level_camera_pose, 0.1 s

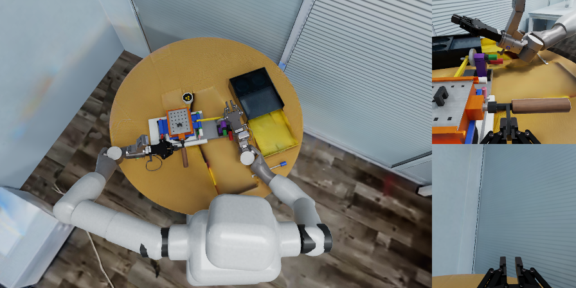R 59 1025 529, -33 -46 83, 94 -7 33, 13. L -184 1115 346, 96 24 17, 17 -1 -98, 6. Camera 1227, 0 95 31, 100 0 0
R515756382467454583594493533013 L454779336596524517517499402006

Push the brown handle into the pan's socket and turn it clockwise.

L454779338595524517518500402000
